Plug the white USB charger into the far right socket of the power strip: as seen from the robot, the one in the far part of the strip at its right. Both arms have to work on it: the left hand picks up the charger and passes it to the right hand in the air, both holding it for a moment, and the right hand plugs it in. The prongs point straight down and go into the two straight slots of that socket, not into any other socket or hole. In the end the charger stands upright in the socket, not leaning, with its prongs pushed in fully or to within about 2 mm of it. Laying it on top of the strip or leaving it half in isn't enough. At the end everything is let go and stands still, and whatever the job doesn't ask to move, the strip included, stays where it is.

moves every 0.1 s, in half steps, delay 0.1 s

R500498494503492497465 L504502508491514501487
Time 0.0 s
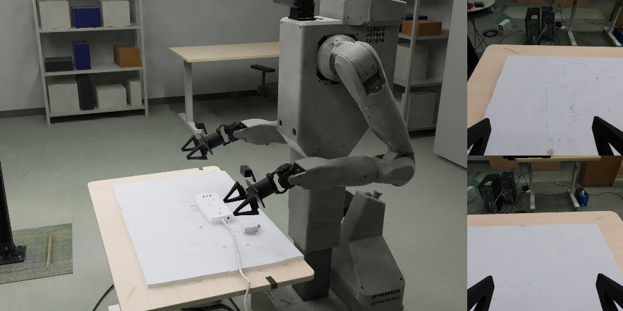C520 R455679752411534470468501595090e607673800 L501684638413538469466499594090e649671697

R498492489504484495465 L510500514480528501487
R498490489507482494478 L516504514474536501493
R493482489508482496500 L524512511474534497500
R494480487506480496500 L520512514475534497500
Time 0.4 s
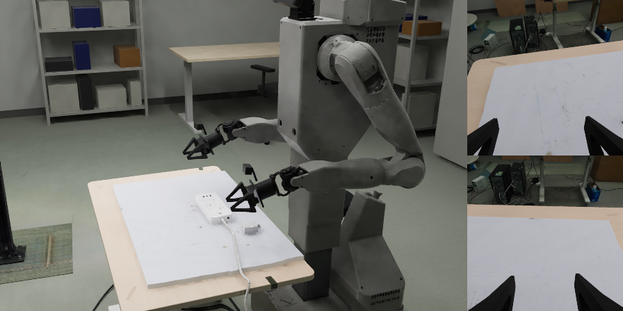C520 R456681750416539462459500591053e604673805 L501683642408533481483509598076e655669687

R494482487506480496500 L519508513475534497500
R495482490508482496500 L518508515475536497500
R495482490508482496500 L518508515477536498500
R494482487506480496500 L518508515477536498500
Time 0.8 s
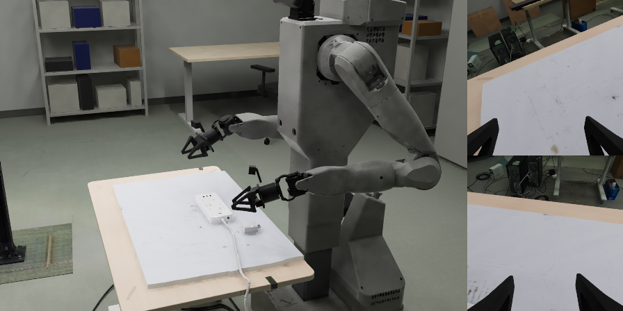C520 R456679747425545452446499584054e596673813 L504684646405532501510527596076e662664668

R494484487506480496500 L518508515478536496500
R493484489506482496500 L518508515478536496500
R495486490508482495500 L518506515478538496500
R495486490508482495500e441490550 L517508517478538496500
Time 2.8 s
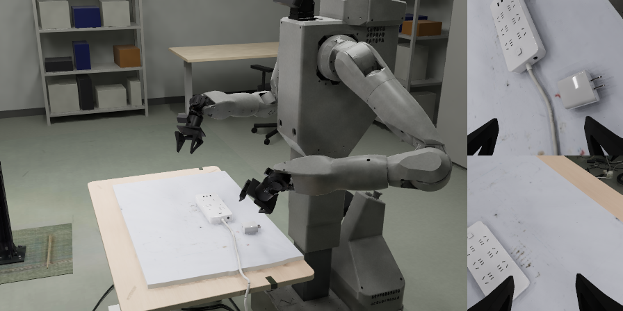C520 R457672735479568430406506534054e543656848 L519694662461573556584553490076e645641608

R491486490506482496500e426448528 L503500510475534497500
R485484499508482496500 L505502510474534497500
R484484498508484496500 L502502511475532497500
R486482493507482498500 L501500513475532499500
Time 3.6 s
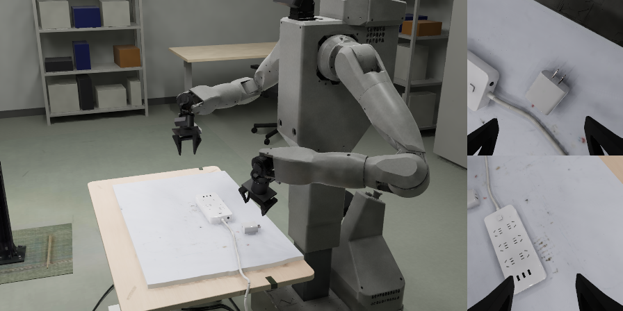C520 R459671729508575434402516507054e519642852 L524699666491593535568531433076e629644605

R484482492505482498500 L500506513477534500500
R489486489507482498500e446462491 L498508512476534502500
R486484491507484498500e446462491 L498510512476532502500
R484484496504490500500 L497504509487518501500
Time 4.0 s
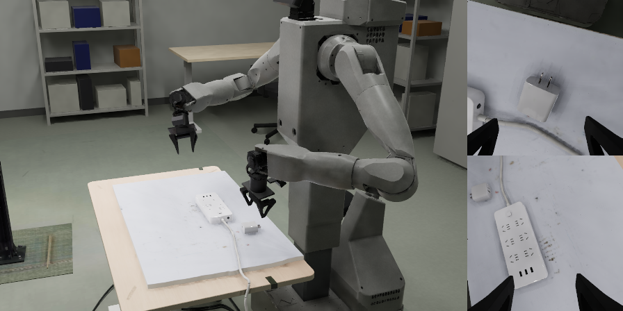C520 R459670727518577438402520497054e511638850 L525701667498598521552519417076e622647606

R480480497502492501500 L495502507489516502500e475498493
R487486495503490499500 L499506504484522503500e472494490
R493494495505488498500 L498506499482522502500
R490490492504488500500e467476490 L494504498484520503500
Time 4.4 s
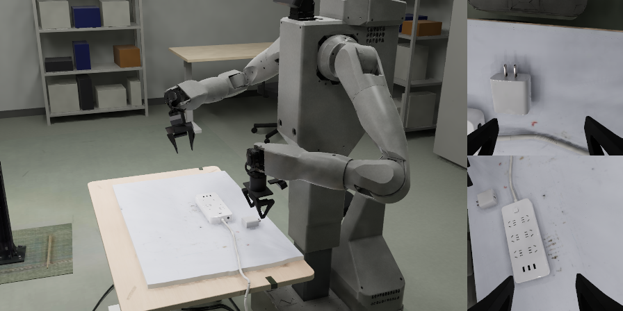C520 R458668727524578442403523490054e505634848 L526704669501599511539510409076e617649606

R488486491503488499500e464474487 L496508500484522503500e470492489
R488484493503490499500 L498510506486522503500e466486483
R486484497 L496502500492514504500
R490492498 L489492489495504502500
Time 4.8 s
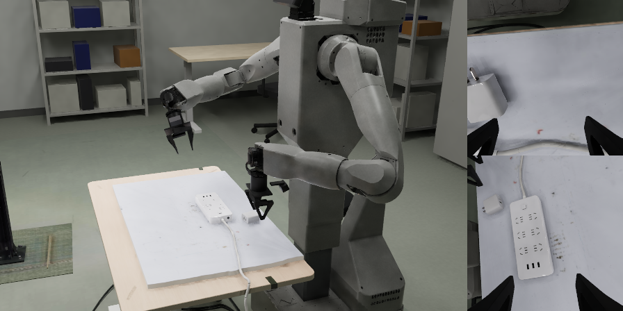C520 R458667725531578445405525483054e501631846 L527706671501600502525502403076e613648604

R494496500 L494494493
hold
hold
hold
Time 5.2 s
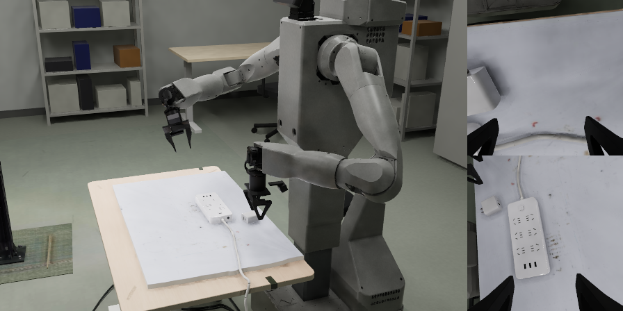C520 R457666725530578445405524483054e500630845 L525705669500600500525500403076e611647604

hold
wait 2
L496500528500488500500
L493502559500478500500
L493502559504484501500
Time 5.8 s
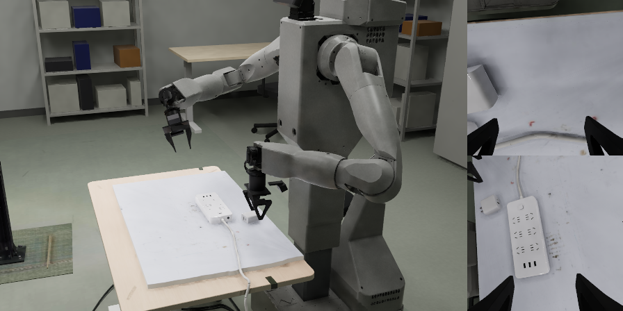C520 R457666725530578446405524483054e500630845 L525705670500600498530498405076e611648605

L495504560504488501500e468518516
L497506548500484500500e465510508
Re492484505 L487500540497482501500
Re492482505 L481494523499490504500
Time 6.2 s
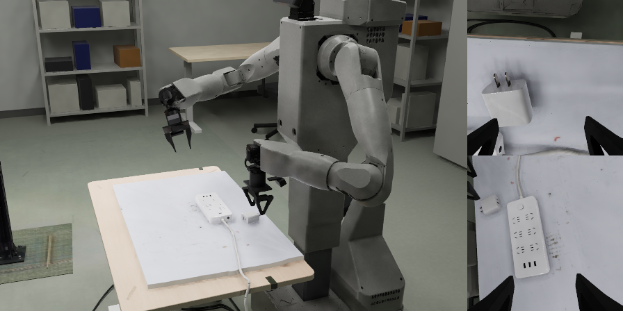C520 R457667725530578446405525483054e500630846 L525707682501600500540500408076e606653609

R497494501 L492498527501494503500e474500501
R494492504 L497502525500492500500e472494496
L493498519499490502500
R504504500 L486496514499492502500
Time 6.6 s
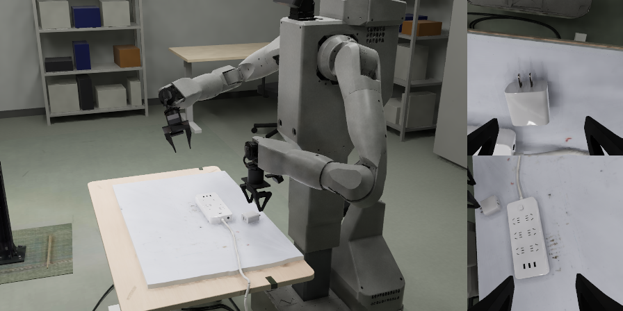C520 R457666725530578445405524483054e499629846 L524707687500600500545500411076e601655611

R503502499 L494500517500494500500e475496497
Re492484504 L497502518e470492493
Re492482505 L493498514499494502500
R497496501 L488496510499492502500
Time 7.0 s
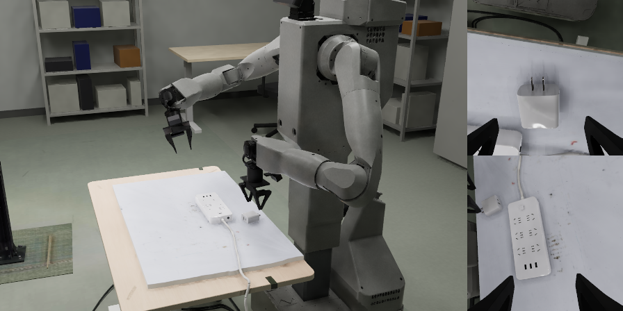C520 R458667725531578446405525483054e498628846 L524707690501600500548500413076e597654611

R496496500 L495500509e479490492
L497500507e480488490
R503504499 L494496500
L492496493
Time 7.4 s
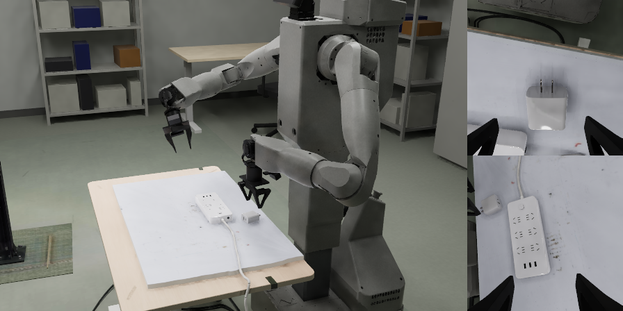C520 R457666725530578446405524483054e498626847 L523706693501600501550500414076e594654611

hold
hold
hold
hold
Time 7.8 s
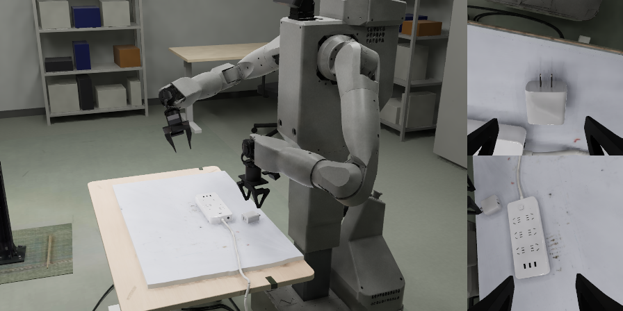C520 R457666725530578446405524483054e498626847 L522706692500600501551500414076e594653610

hold
L501522498
L499538497
L501540496
L506534502501500498496e494494493
L503528503e488490491
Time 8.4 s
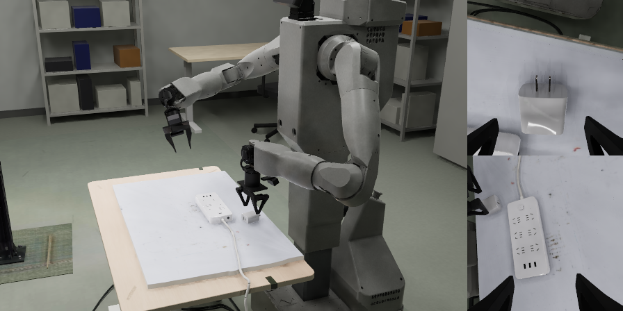C520 R457666725530578446405524483054e498626847 L522713691500600500551500414075e594654610

L496520499
L490514492
L495514496
L498516499
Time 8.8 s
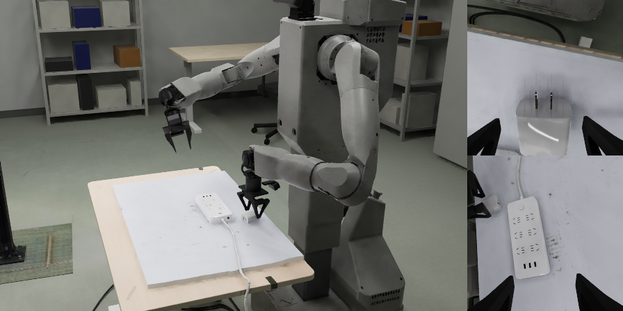C520 R457666725530578446405524483054e498626847 L522716691500600500551500414072e593653610

L499516502e489494496
L499516502e488492493
L498508499500502500460
L493498497499500502460
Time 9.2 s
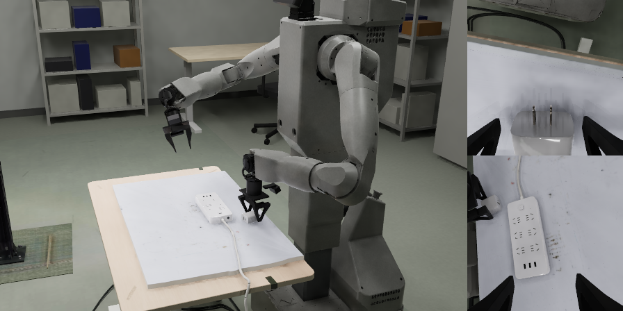C520 R457666725530578446405524483054e498626847 L523720692500600500551500414065e592652609

L494496498499500502460
L497498501500500500460
L498500499500500500460
L497498501500500500460
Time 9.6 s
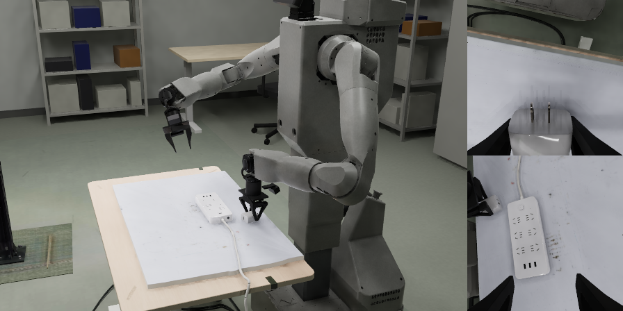C520 R457666725530578446405524483054e498626847 L523720691500600500551500414048e592652609

hold
hold
hold
hold
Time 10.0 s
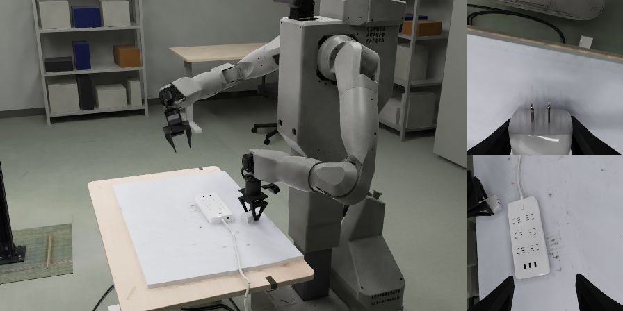C520 R457666725530578446405524483054e498626847 L522720691500600500551500414048e592652609

hold
L500478500
L500456500
R505500498 L487438506496504516490
R508502495 L474432507491506531490
R512502492 L470434512489508536490
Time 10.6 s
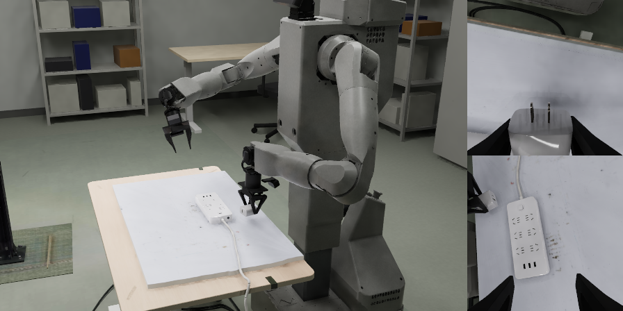C520 R457666725530578445404524483054e498626847 L520711691493600497550501413048e591651608

R514500490e494490500 L471438519489508534490e478488492
R516502491e493488502 L464442521489508534490e469490497
R514500492 L453440519489508536490
R505494493 L445444520488508538490
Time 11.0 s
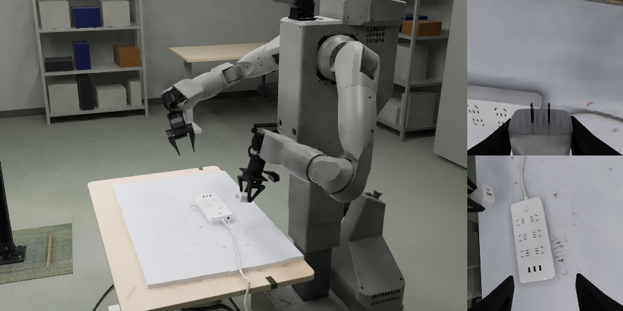C520 R460669723531578446405526482054e497625847 L514700693469595489545504411048e587649607

R507496492 L449450528489510536490
R512498492 L450460532490510533490
R514500490 L444460530489508534490
R514500490e493488502 L437464532489508536490
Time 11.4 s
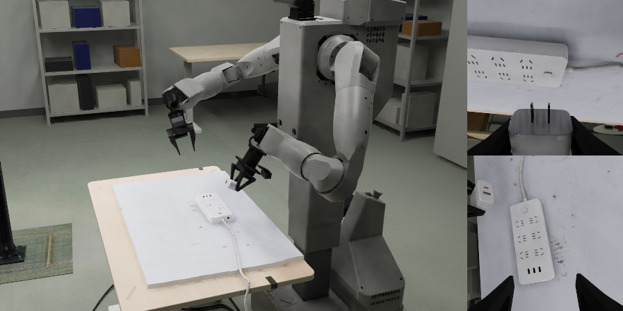C520 R461668722530579446405524483054e497625847 L503691697446582484538507408048e582650610

R514500490e491486501 L437470532487508536490
R512498492 L438480535487510534490
R505492493 L436480534489510534490
R509496493 L434484533489508534490
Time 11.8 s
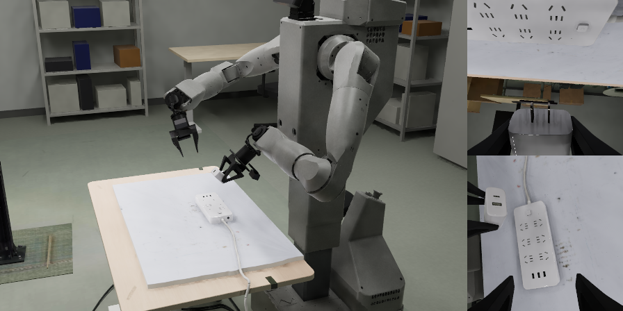C520 R464669720531578446405525482054e496624847 L491685703426564481531507405048e575652614

R514498492 L433486531489508536490e482522536
R509500493 L439492533488508532490e489526536
R505500498e491484501 L455500528491506524490
Re490480503 L466504523493506519490
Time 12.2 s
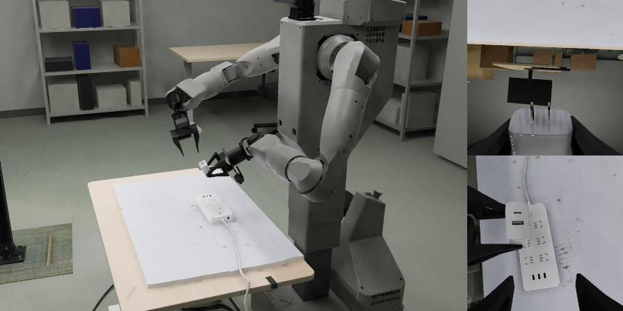C520 R465668719530578446405525483054e496624847 L478682707412543480524505403048e571655620

R500494500 L479500516496504511490
R492488499 L481498512498502510490
R496494499 L480496514498502512490
L478496513495504513490
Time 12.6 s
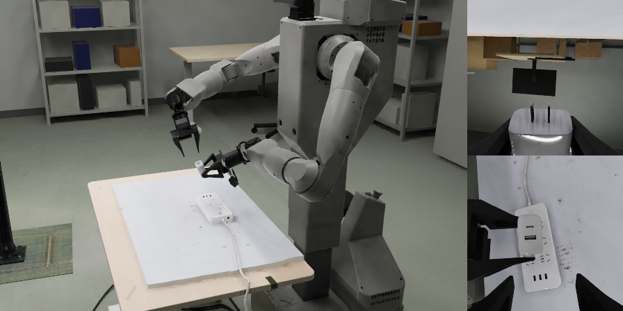C520 R465668719530578446405525483054e495622847 L473683710408535481522504403048e569656622

Re491484501 L483500511497504509490
Re490480503 L486500510497502507490
R497494501 L486498510497502507490
R496494500 L484498513497504509490
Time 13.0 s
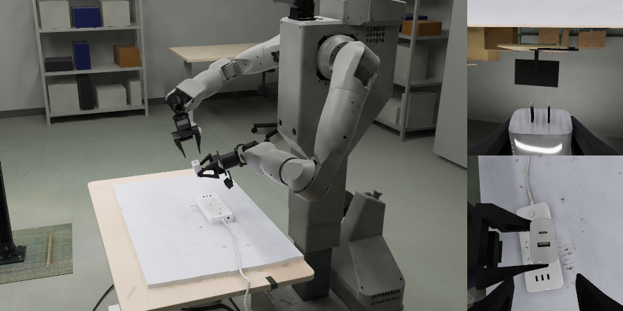C520 R465669719531578446405525483054e494621847 L469682711406528481520503402048e567656624

L487498512499504508490
R503504499 L493500506
Re494488500 L499498504e489496500
Re496490500 L499498504e492494499
